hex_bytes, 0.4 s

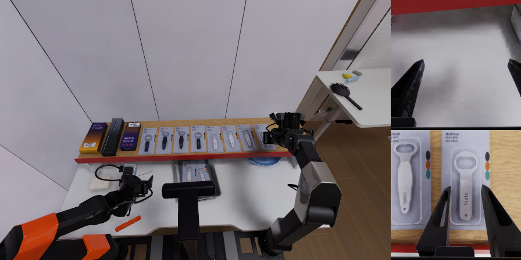R 324 637 499, -2 72 70, 100 0 4, 31. L -238 701 333, 5 58 81, 100 0 -6, 92. Camera 840, -1 77 64, 100 1 0

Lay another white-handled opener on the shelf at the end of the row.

77D6EC76F7FF83E80136D800800800800800800011
